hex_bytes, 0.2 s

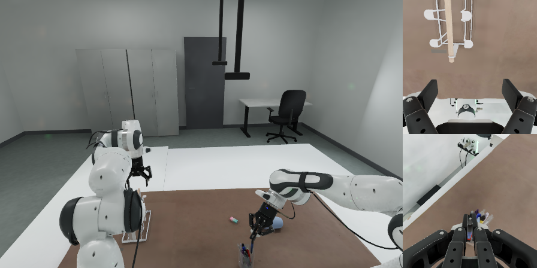R 234 777 716, -54 74 -41, -68 -9 73, 9. L -324 639 903, 5 99 -15, 99 -3 13, 88. Camera 976, 0 36 93, 100 0 0

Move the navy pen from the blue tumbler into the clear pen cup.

7997DA87F800800800FEF800800800800800800012
